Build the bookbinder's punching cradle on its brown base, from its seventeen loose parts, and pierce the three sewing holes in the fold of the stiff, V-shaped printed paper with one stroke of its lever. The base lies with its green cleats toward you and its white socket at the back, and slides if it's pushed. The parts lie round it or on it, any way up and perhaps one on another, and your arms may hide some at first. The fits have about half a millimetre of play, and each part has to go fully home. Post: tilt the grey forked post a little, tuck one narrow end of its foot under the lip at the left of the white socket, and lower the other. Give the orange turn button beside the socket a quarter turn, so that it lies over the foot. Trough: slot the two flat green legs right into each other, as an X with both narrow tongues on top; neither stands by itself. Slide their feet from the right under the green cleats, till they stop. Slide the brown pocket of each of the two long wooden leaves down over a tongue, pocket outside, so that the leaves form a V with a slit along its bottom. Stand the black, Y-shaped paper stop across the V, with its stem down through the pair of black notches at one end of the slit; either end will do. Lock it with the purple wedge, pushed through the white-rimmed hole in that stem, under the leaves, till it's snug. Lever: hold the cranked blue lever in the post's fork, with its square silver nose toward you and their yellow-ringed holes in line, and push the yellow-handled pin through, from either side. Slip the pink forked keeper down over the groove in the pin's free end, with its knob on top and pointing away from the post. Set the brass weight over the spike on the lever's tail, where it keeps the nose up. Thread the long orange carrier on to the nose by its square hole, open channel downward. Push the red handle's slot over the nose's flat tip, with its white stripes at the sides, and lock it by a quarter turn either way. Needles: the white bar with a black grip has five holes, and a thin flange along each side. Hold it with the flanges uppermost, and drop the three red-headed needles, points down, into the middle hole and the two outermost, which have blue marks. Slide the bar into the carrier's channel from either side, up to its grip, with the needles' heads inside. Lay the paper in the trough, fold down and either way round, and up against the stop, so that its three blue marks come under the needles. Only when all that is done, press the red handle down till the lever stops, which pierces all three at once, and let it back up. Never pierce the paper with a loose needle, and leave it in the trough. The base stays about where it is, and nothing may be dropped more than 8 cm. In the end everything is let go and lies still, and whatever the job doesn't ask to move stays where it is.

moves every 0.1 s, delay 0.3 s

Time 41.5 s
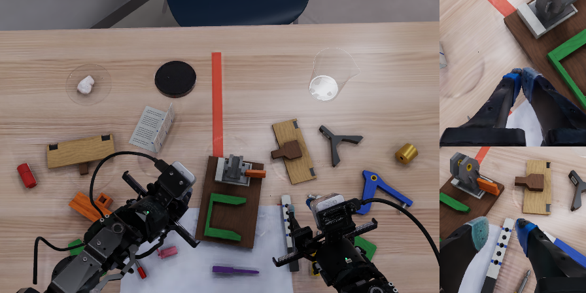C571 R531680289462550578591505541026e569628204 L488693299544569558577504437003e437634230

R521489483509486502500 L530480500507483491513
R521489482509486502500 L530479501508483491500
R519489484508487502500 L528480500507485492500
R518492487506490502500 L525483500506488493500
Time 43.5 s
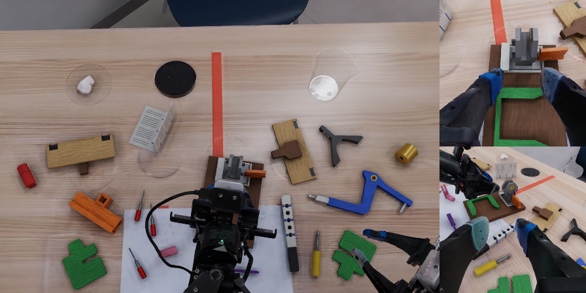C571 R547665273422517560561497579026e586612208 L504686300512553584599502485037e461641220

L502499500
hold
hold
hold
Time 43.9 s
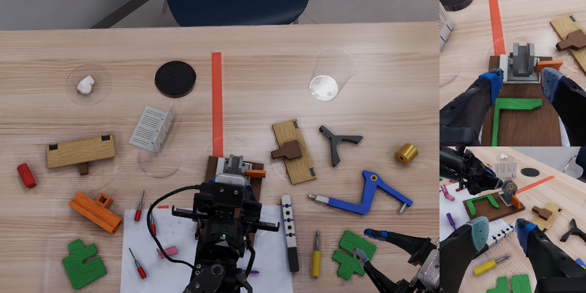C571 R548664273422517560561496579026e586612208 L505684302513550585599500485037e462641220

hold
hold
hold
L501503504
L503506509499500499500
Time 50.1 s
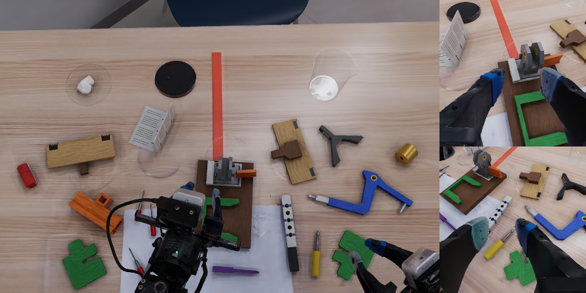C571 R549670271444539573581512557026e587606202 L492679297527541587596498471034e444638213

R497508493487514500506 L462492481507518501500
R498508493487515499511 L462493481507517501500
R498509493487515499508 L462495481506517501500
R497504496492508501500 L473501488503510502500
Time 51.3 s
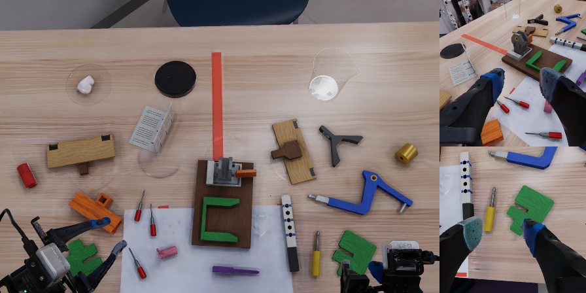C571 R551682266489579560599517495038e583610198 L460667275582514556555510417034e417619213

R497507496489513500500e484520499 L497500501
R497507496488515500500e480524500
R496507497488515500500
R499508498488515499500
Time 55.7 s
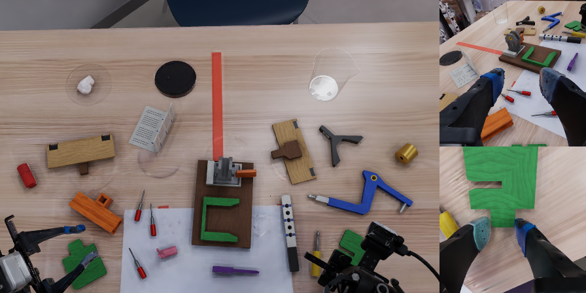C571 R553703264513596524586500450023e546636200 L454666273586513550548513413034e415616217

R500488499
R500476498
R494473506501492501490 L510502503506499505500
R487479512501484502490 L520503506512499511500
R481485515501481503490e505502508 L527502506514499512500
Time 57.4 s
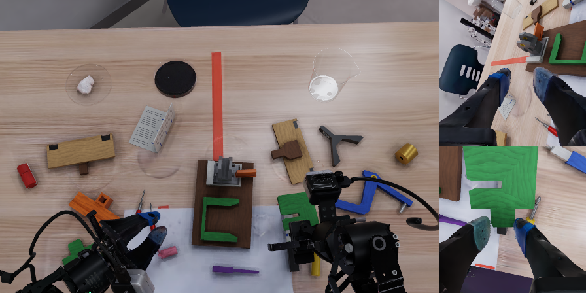C571 R530685279480596521596516521023e555638216 L481672282571526565522580444022e420623215

R482491513500481503490 L528502508514498511500
R483491513500482503490e507494528 L528501508514498511500
R483491512499483503490e508492529 L529502507513499511500
R494492508500489500490 L527503507512499511500
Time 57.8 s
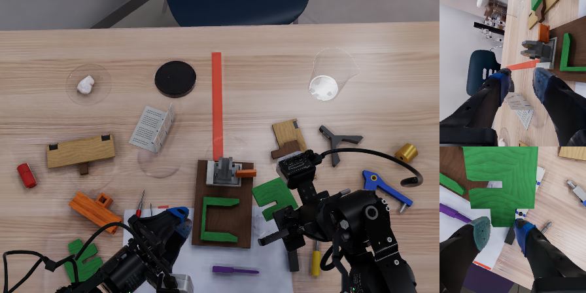C571 R524682283473595516588518543023e558637225 L489674284566526570508591459022e425628217

R501493505501496499490 L523503506510499509500
R503495501 L519502505508499507500
R501496501e514492507 L512502503504499504500
R501496500e517490507 L509502504502500502500
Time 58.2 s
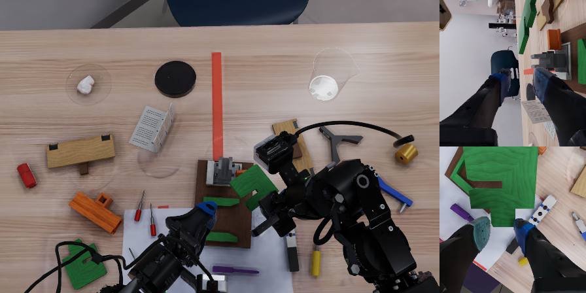C571 R519679287467594510578522559023e559635234 L499675287561523576492597477022e432633218

R503497500 L507502505502500502500
R501496501 L507502506502500502500
R500496501 L508502506502500502500
R501497500e512492505 L508503505502499502500
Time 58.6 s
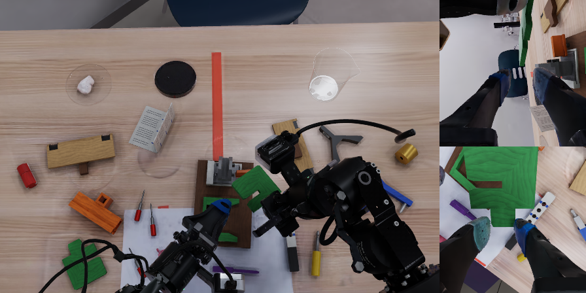C571 R519678287467594509578521559023e563632236 L503675289559521578486598483022e436635220

R501497500e514490506 L508502505502499502500
R503497501 L507502504
R500498501 L504501503
R500499500 L501501501
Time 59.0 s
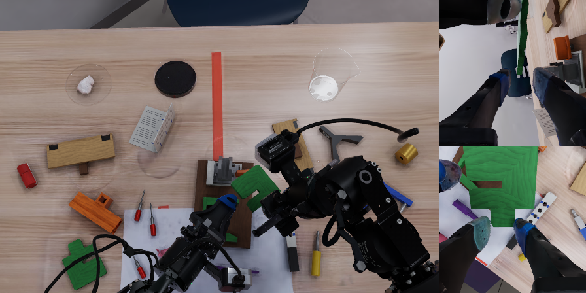C571 R519677287467594509578522559023e565631237 L505676291559521578484598486022e439636221

hold
hold
hold
hold
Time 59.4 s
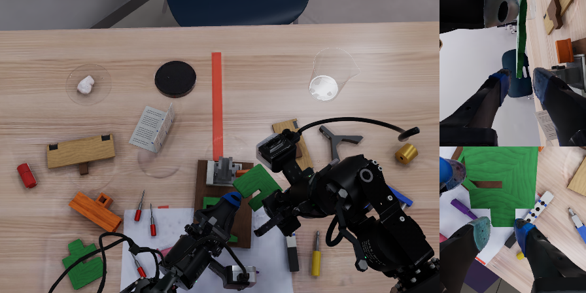C571 R520677287467594509577521560023e566630237 L507676292558520579484598486022e440637222

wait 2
L504500508
L507499514501500500500
L508497517
L505497511
L504498509
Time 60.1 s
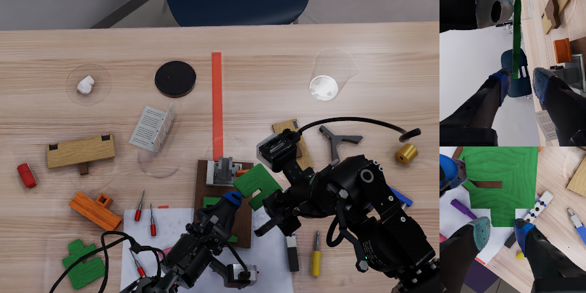C571 R520676287467594509577521560023e567630237 L507677293558521579483598486022e441637223

L505499508
L505499509501499499500
L505498508e504499511
L504498506e501498510
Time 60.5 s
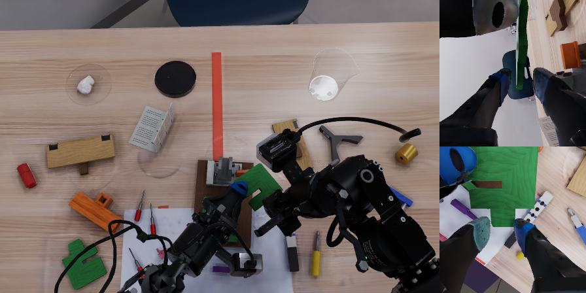C571 R520676287467594509577521560023e567630237 L509677297558521579483598487022e444638226

L504498506
L503499507
L504499505
L503499503
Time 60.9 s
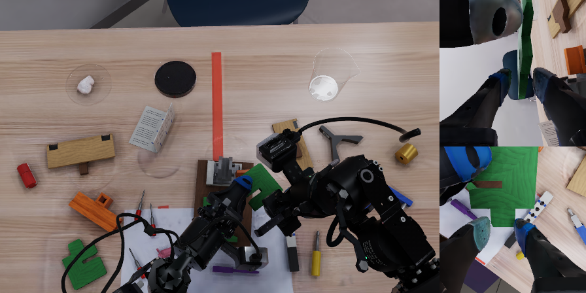C571 R520676287467594509577521560023e567630237 L511677299558520579483598487022e445638229

L501499502
L500499501500500499478
L501498500500500499478
L500499501500500499491
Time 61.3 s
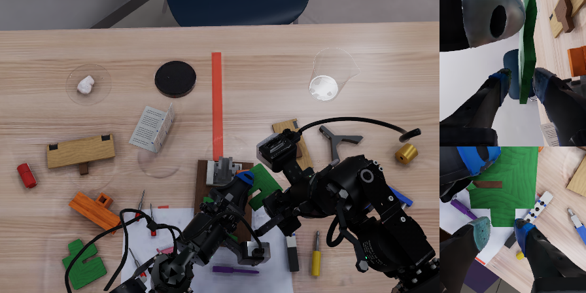C571 R520676287467594509577521560023e567630237 L512677301557520580483598488022e446638230

L500499501500500499495
L500499500500500500495
L500499500500500500495
hold
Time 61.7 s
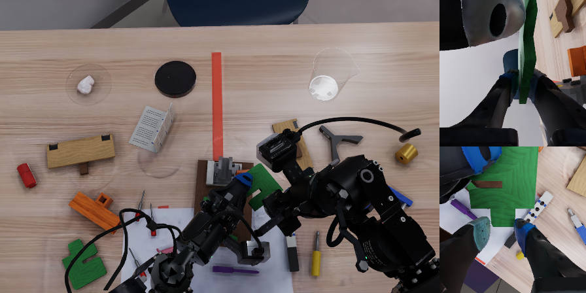C571 R520676287467594509577521560023e567630237 L512677301557520580483598487006e446638230

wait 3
R500500500500500501514
R500499500500500501514
R500500500500500500510
hold
hold
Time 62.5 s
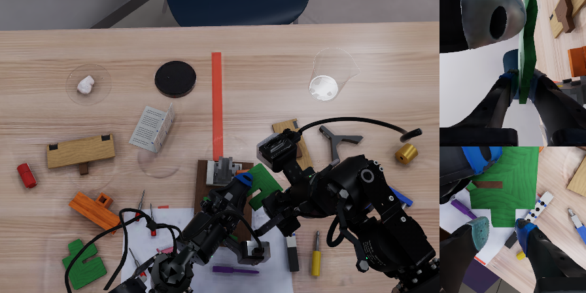C571 R519676287467594509577522560034e567630237 L512677301557520579484598487006e446638230

hold
R504488499
R507476497
R508478498508496502500
R505485499515492504500e525485487
R502495493515490504500e525485482
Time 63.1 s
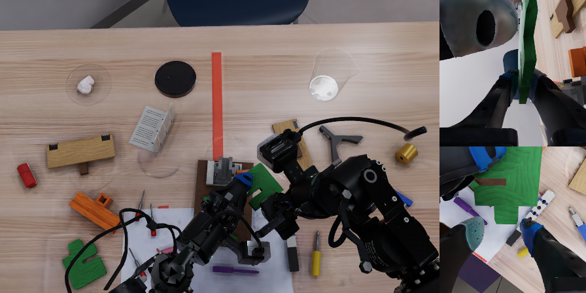C571 R521672286467594508577522560035e569628236 L512677301557520579484598487006e446638230

R500499491515489503500
R498500491515489504500
R500500491515490504500
R500500493515490503500
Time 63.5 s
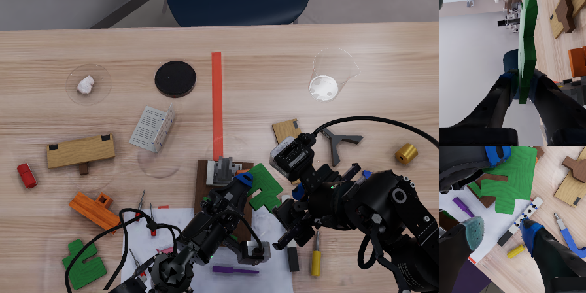C571 R522668286460589523570513571035e576624232 L512677301557520579484598487006e446638230

R500500493515490503500
R500500493515490504493
R501500492514490504493
R501500492514490504489
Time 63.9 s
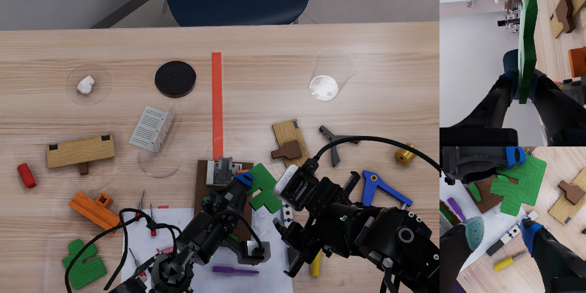C571 R521667283449578537556498583035e582620224 L512677301557520579484598487006e446638230

R501501493515490503492
R503503493514491503495 L501500497494505498495
R503503493514491503500 L502500493488509496495
R503503494514491503500 L500499494487511496495
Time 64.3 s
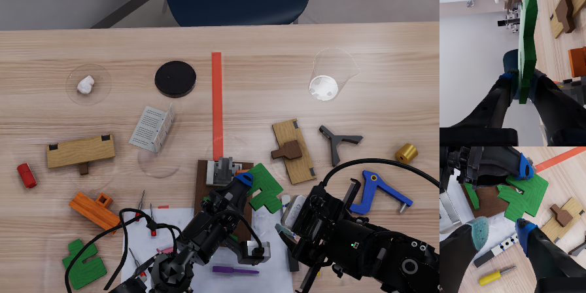C571 R521666281439566544546484587024e585616219 L512677301557520579484598487006e446638230

R502503492514491504500 L499499496487511496495
R503503493514491504500 L499499496487511496495
R503504493514491503500 L499498496487510496495
R503503494515491503500 L498499497487510496495
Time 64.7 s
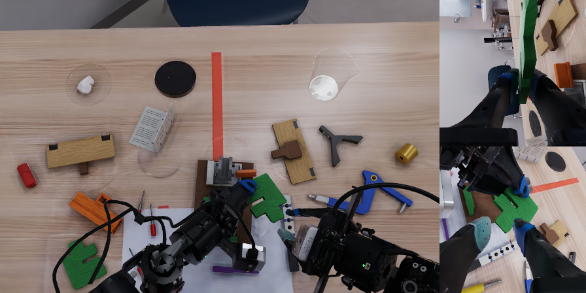C571 R521665279428549549534464587022e587613216 L514678296570530565487594470006e442636231

R502503493515491503500 L498500497487510496495
R501503493515491504500 L497501498487510497495
R500502495515491504500 L497502497486510497495
R500501496515491504500 L499500497486511496495
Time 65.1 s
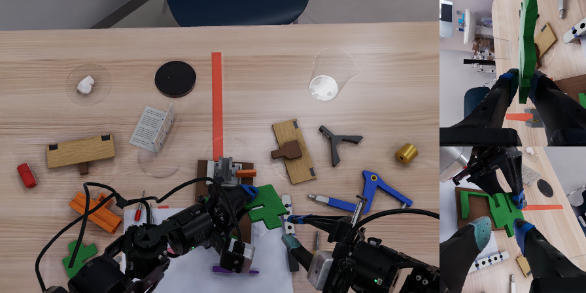C571 R521665277420536547525449582022e587613216 L515678293580535548489588455006e440634234

R501500497516491504500e490514501 L501500496486511496495
R501501498509495502500e493510499 L498498499491507497495
R502501502 L496498499495504499495
L496500499497502500495
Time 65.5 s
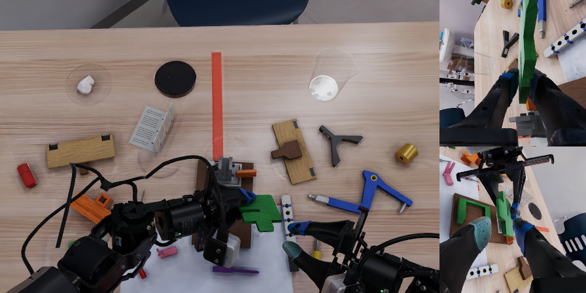C571 R521665274411521541518433572022e585616216 L514678290588538527486578439006e439633239

R497501501502499501500 L496500500
R494502501504498501500 L496499500
R493501503505498501500 L495498499
R493501503505497502500 L496498499500501499495
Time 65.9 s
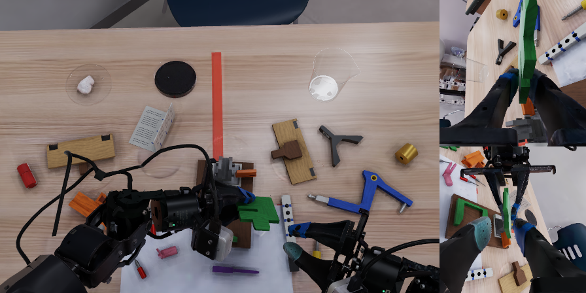C571 R521665274410518540517430569022e583619216 L513677289591537520484574434006e440631241

R495501502503498501500 L497499499
R498501502
L498501501
hold
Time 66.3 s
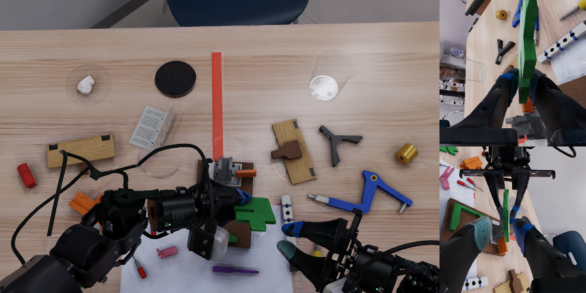C571 R519666274408513538516426566022e581621217 L512677288591537518484573434006e439631241

hold
hold
hold
hold
hold
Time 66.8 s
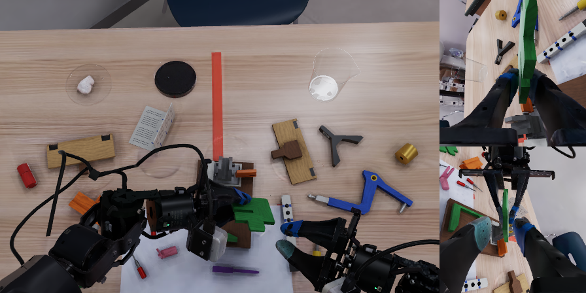C571 R519665274408513537516426565022e580622217 L512677289591537518484573434006e439631241

R493501503500501499500
R487501505
R484499505499500499500
R491499503
R493500503
R493501503
R492501503
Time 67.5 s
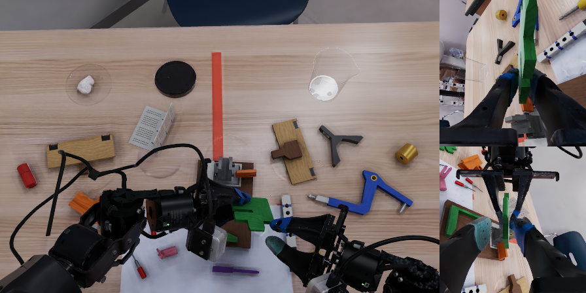C571 R515666276409515538515426566022e579623218 L512677289591537519484573434006e439631241

R494502503
R496502502
R496503502
R495503503
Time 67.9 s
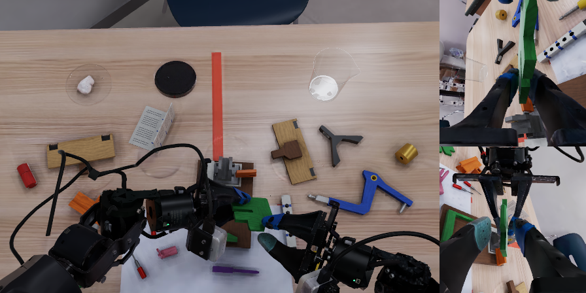C571 R511666277409515538515426565022e578625219 L512677289591537519484573434006e439631241

R496502503
R499502502
R501502500
R501502499499501499478
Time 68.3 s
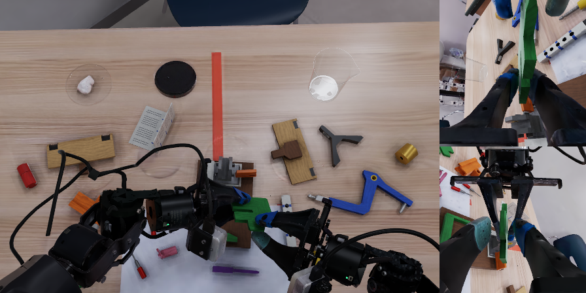C571 R509666278409514538515426565022e577626219 L512677289591537519484573434006e439631241

R501502500499501499478
R500500499500500500491
R500500499500500500495
R501500499500500500495
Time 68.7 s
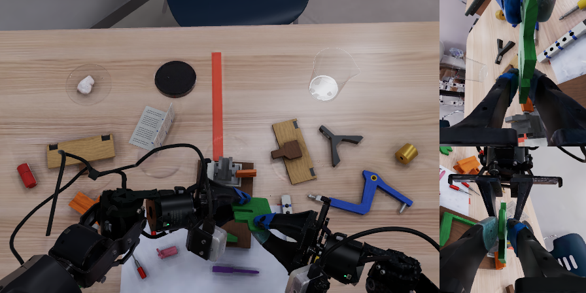C571 R509667279409515539515426565006e577626220 L512677289591537519484573434006e439631241

R500500499500500500495
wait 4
L500500500500499500514
L500500500500499500513
L500500499500500500510
hold
hold
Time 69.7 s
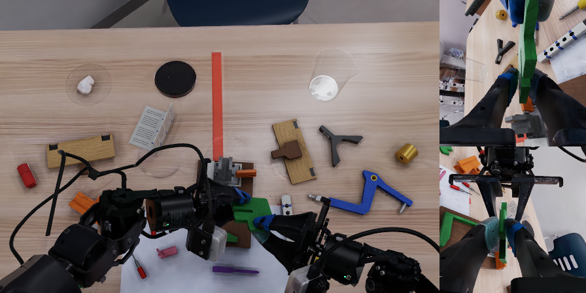C571 R509667278409515539515426565006e577626219 L512677289591537519484573434012e438631241

hold
L488496498
L477491496
L465497493496496502500
L461504490492492503500
L466508489492493503500
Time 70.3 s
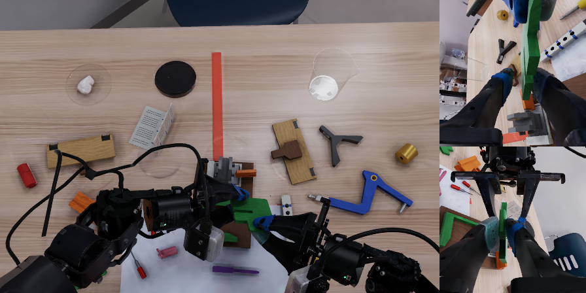C571 R509667278409515539515426566006e577626219 L510675288591536519484574435017e436630240

L467511487491492502500
L465511487489491502500
L465512487489491503500
L465512487489491503506
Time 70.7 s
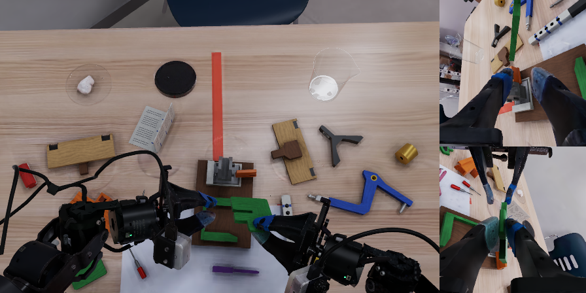C571 R509667278409515539515426566006e577626219 L496675285589539524490567427017e427627233

L464511486488491502506
L466511486489491503500
L465511487489491503540
L464511486488491502540
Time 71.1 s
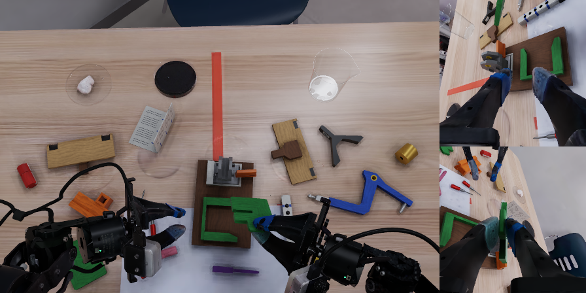C571 R509667278409515539515426566006e577626219 L483679280585544529500555417023e421623227

L466511486489492502527
L465512486490491503517
L464512487489491503511
L463512486488491503506
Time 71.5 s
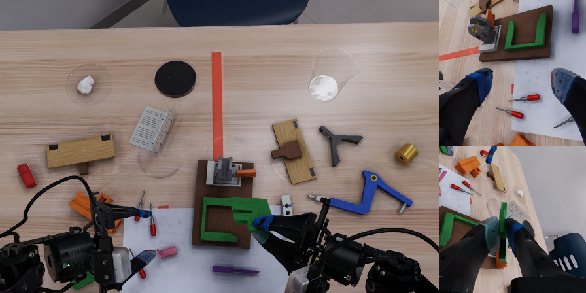C571 R509667278409515539515426566006e577626219 L471681276580550532509543410063e417619222

L463511487489490503500
L462511486489490502500
L465511486489491502500
L464511487489491503500
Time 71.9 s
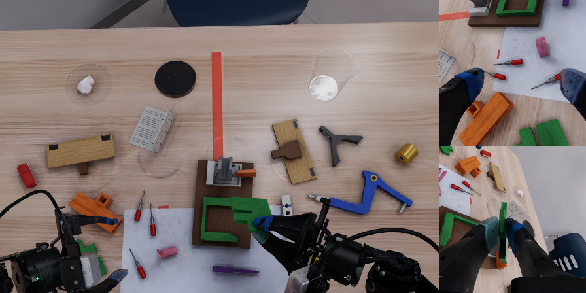C571 R509667278409515539515426566006e577626219 L460684272576556535519532407074e414616219

L464510487489491502500
L465510488489491502500
L469509489490492502500
L474507490492493502500
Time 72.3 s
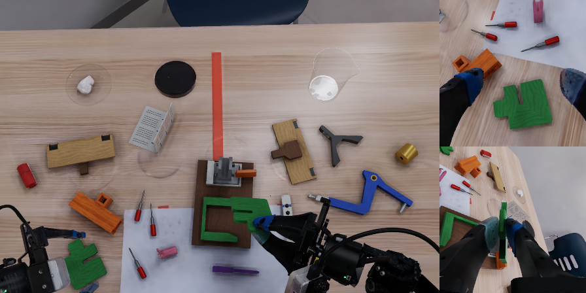C571 R509667278409515539515426566006e577626219 L445688266570562535532517407074e413613217

L478506491493494502500
L482505492494495501500
L485504494495496501500
L488504496496497501500
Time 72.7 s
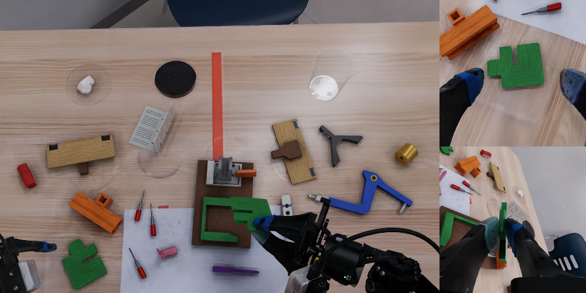C571 R509667278409515539515426566006e577626219 L436691263565567535540509409074e412612217

L493505498497497500500
L495507499497497500500
L498508499497498500500
L499508500498498500500
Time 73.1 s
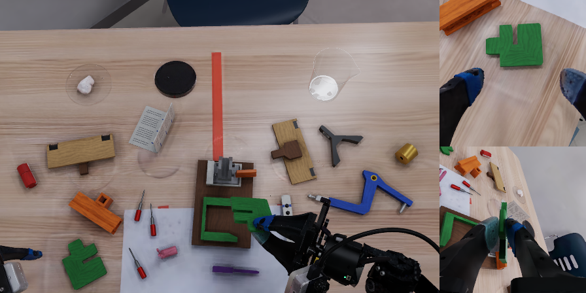C571 R509667278409515539515426566006e577626219 L431692261563570534545504411074e412612217

L499508499498498500500
L500505499e501501507
L501503499e499499507
hold
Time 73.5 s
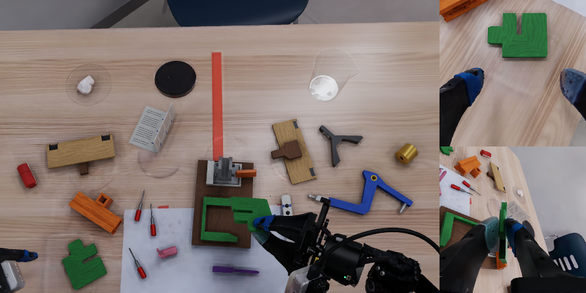C571 R509667278409515539515426566006e577626219 L429695261561572534548501412074e413614218

L498499503
hold
hold
hold
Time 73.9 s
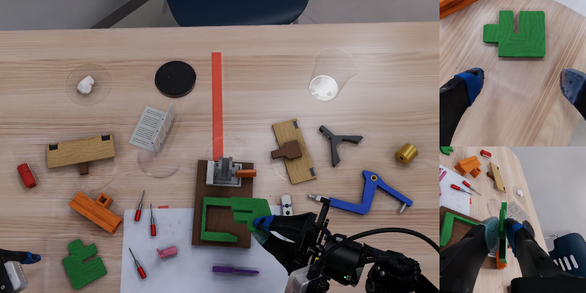C571 R509667278409515539515426566006e577626219 L430696261561572533548500412074e413614219

L505505502
L510510504
L514511505
L511507503
L509506502
L507507502
